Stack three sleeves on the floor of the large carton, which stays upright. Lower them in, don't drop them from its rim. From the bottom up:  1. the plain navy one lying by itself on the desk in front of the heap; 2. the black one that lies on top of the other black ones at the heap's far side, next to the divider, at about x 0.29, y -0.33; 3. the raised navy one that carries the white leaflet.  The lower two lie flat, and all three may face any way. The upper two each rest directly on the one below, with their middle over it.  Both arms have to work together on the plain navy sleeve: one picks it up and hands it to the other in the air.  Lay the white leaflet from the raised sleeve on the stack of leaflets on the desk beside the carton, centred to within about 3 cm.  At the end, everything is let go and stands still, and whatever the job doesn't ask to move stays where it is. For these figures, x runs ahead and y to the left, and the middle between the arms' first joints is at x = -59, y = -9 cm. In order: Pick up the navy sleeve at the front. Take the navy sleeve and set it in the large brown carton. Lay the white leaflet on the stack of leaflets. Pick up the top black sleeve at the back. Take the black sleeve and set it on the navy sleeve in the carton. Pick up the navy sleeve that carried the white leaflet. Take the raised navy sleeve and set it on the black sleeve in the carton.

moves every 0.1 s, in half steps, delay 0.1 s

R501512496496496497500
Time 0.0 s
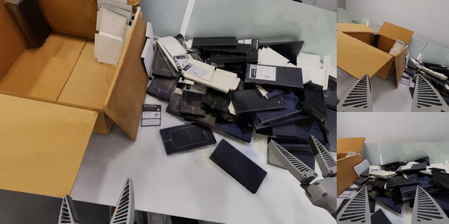C560 R607609296482534592598502518119e615570133 L485610262487534593591468524119e524548107

R503522492494490497500
R505548483487478492500
R507572475480470488500
R505590470476464485500
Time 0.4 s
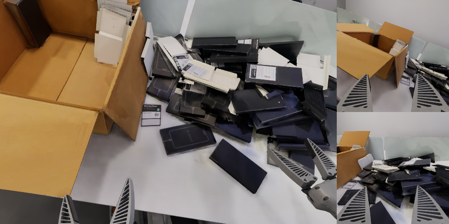C560 R608619293472544586595498532119e623573136 L485610262487534593591468524119e524548107

R508598469474460485500e613536547
R510600467475458483500e624528557
R508600465475456483500
R510594467475458483500
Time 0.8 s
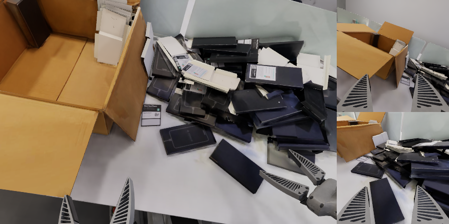C560 R610640285455562565581497559119e643579145 L485610262487534593591468524119e524548107

R513586472477462484500
R512570480482468487500
R513556486486474489500
R508536491491484492500
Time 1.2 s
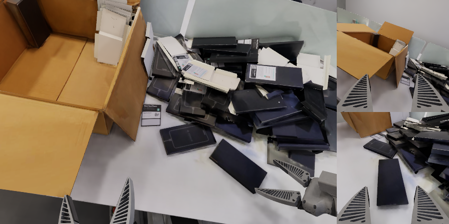C560 R612655279449574544565500576119e659580157 L485610262487534593591468524119e524548107

R503522494495490495500
R499512496496494497500
R498504500
hold
